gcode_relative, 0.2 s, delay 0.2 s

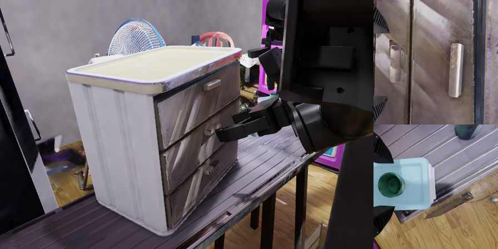R 421 -216 120, 0 0 -100, 87 -50 0, 63. L 222 324 196, 87 25 -42, 28 -96 1, 87. Camera -162 733 457, 72 -57 -40, -64 -77 -7

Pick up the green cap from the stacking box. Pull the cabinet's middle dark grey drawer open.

T1 G91 G1 X0.0 Y-0.1 Z-2.0 A0.0 B0.0 C0.0 S62.3
T2 G91 G1 X3.2 Y0.8 Z-0.9
